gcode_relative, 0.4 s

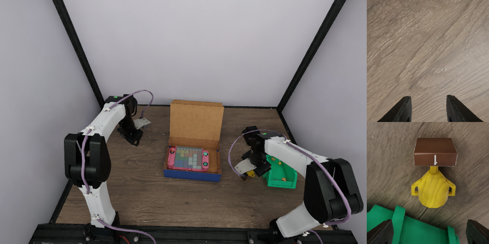R 278 -281 64, 11 -22 -97, 87 50 -2, 59. L 363 273 128, 4 -5 -100, -62 -78 1, 28. Camera -130 48 804, 68 0 -73, 2 -100 1

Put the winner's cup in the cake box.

T1 G91 G1 X-1.1 Y0.3 Z-19.3 A0.0 B0.0 C0.0 S60.0
T2 G91 G1 X0.0 Y0.0 Z0.0 A0.0 B0.0 C0.0 S28.4
